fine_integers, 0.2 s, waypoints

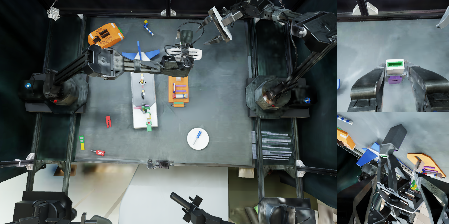R 248 -153 123, -23 74 -63, -65 -60 -47, 59. L 232 -74 80, 82 -1 -57, -1 -100 1, 28. Camera -248 -16 963, 18 0 -98, 3 -100 0
24777,-15340,12313,-22206,7196,6436,5857,23151,-7392,8023,27717,-57,14611,2767

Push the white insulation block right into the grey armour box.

24783,-15341,12316,-22218,7182,6453,5868,23150,-7392,7763,27701,-139,14669,0
